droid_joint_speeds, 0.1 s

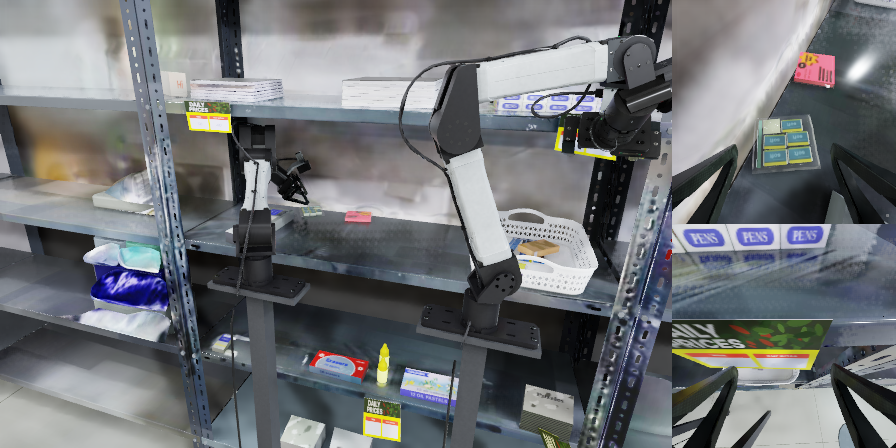R joints -72 68 78 -77 -53 -61, 195 -399 319, 83 1 -55, 1 -100 0, 98. L joints 28 157 146 -77 49 90, 517 359 57, 36 -66 -66, -89 -46 -2, 97. Camera -729 -228 473, 88 33 -35, 36 -93 1

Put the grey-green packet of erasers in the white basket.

[0.00, 0.00, 0.00, 0.00, 0.00, 0.00, 0.00, 0.00, -0.01, -0.06, 0.04, 0.00, -0.01, 0.00]
